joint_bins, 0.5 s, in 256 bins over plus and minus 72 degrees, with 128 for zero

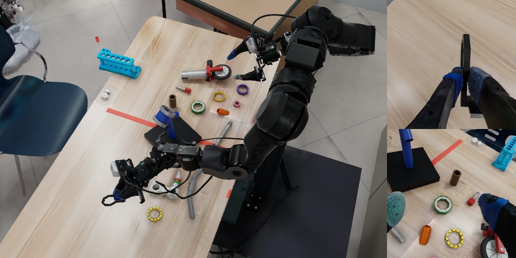R joints -55 34 20 123 14 25 4, 209 -161 230, 78 49 -38, 59 -79 18, 70. L joints -21 -8 -7 59 2 33 29, 384 350 114, 52 65 -56, 66 -72 -21, 5. Camera -20 739 1240, 21 -52 -83, -93 -38 0

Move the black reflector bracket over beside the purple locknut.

128 128 128 128 128 128 128 190 134 127 143 141 157 121 109 0
